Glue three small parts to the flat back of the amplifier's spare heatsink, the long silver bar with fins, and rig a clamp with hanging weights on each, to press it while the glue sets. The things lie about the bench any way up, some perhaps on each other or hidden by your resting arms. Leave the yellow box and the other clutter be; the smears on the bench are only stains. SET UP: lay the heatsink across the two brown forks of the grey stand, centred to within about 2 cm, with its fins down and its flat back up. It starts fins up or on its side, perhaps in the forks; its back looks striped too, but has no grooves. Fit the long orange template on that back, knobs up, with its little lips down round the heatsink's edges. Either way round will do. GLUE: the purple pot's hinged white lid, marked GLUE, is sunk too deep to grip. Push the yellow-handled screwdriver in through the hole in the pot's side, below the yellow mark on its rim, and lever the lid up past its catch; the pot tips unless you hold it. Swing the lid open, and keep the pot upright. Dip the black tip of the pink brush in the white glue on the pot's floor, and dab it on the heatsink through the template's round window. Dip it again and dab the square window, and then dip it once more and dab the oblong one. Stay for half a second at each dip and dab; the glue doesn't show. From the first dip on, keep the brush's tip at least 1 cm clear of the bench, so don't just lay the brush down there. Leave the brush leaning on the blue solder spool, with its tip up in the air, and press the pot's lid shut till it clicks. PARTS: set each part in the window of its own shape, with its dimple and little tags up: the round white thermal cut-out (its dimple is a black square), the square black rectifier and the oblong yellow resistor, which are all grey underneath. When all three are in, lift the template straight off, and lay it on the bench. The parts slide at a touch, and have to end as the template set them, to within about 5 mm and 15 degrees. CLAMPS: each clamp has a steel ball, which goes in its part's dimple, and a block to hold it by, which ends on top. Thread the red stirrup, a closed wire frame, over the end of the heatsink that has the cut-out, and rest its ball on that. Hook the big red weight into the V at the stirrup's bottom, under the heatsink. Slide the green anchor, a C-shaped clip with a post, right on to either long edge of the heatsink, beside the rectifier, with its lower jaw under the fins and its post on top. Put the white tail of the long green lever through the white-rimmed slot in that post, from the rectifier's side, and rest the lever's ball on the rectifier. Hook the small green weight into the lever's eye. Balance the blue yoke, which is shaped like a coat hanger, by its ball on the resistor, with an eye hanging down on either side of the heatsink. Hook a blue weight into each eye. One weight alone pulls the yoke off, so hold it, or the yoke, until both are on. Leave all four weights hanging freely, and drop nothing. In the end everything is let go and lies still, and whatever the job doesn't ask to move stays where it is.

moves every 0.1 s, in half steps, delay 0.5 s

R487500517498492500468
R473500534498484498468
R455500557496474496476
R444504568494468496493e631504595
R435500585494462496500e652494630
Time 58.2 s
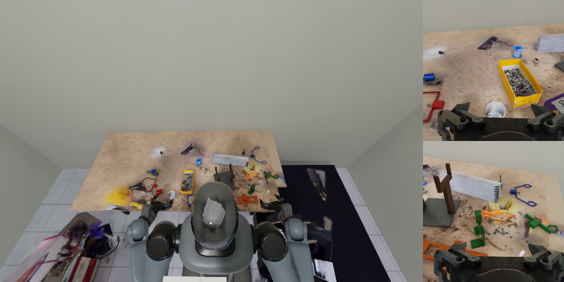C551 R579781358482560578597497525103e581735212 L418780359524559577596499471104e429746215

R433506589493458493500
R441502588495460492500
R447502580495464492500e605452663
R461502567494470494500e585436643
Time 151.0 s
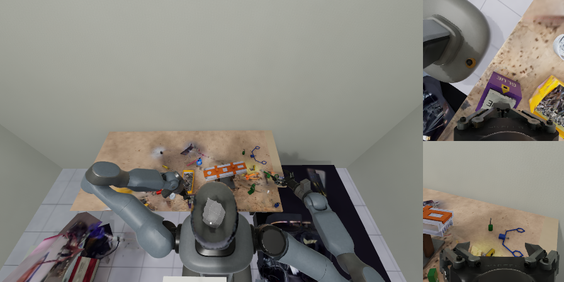C551 R596758390464544582591498541093e626701240 L454793357527596502447513584000e381653329

L496508500e511494509
L498504500e509492507
L496504500
L496504500
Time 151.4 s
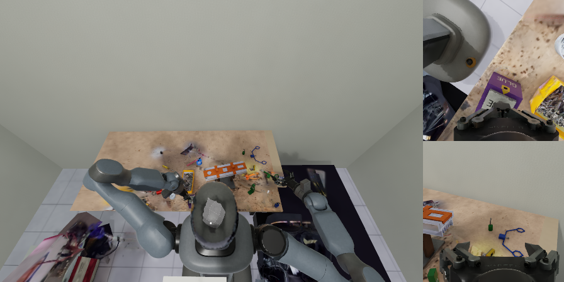C551 R596758390464544582591498541093e626701240 L454795358527596503447513584000e384652331

L496504500
L496504500
L496504500
L496504500
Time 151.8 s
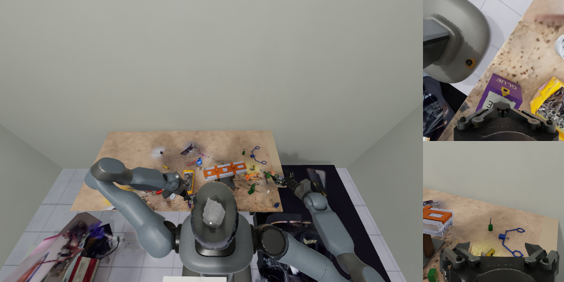C551 R596758390464544582591498541093e626701240 L454795358527596502447513584000e385651331

L496504500
L496504500
L496480500
L496456500
L504452520502502498500
L509466539502506498500
L512486573504512498500e543482534
L518500598504516498500e554492554
L520512622504518496500
L523516636506520494500
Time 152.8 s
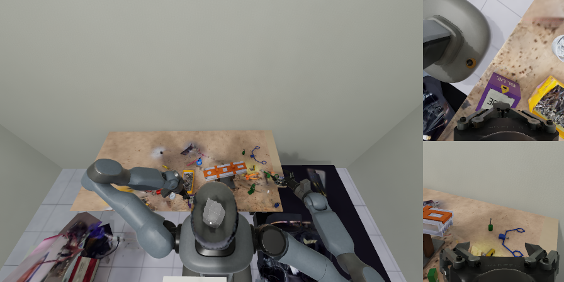C551 R596758390464544582591498541093e626701240 L454789358527596502447513584000e386648330

L522518646506520496500
L524518646506520496500
L532518649510520499540
L538520650512518501540
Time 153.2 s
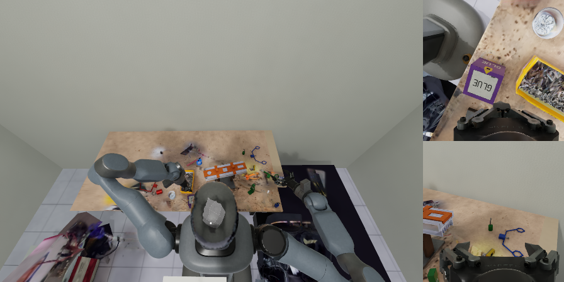C551 R596758390464544582591498541093e626701240 L458788375530596500458513590000e394647337

L546518622512514503533e564552553
L546516598513508507513e555544540
L541514565511504507500
L536510547509504507500
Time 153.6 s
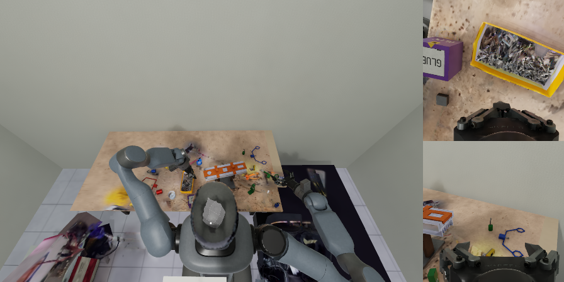C551 R596758390464544582591498541093e626701240 L464792402532595499472510596007e406655351

L514506525
L507500509
hold
hold
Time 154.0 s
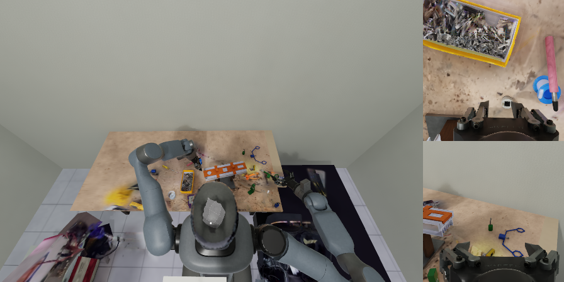C551 R596758390464544582591498541093e626701240 L474795421529596505480501598039e417662360

hold
L506524500500496500500
L512542501
L512536495498496500500
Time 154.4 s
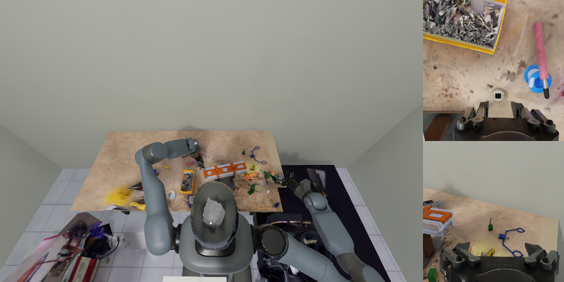C551 R596758390464544582591498541093e626701240 L476796424527596506481499598039e421665362

L512526501
L512524505e494532506
L512528501500498498500e490534505
L508520501
L506514500
L508512503
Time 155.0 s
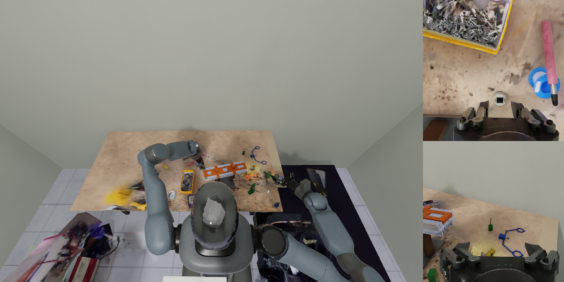C551 R596758390464544582591498541093e626701240 L477803425526596507478499597039e422669363

L508512503
L508512501
L506510500e492520501
L506508500e490518501
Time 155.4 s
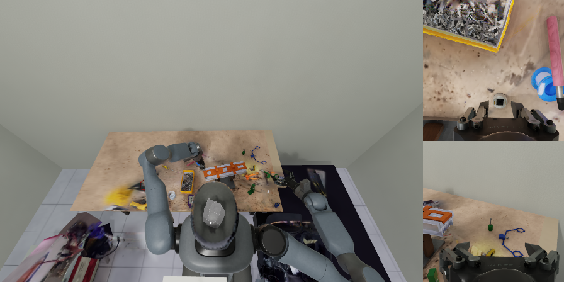C551 R596758390464544582591498541093e626701240 L478807424527596507477499597039e422673364

L504506502
L504506502
L504504500500500500461
L504502498500500500461
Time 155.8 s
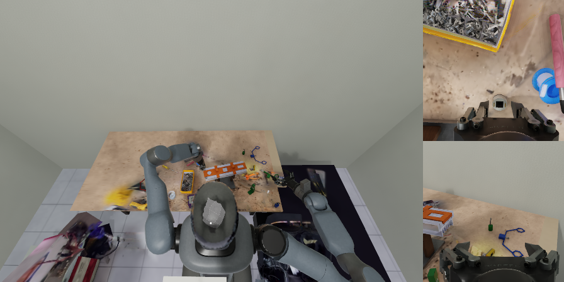C551 R596758390464544582591498541093e626701240 L479810425527596507477499597039e422675365

L504500500500500500472
L504500498500500500475
L504500498500500500475
L502500498500500500475
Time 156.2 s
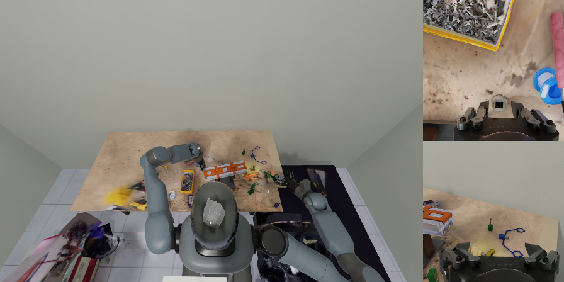C551 R596758390464544582591498541093e626701240 L479811425527596507477499597029e421677365

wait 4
L502474500
L502450498
L503410492
L504390480
L510370471
L511364463
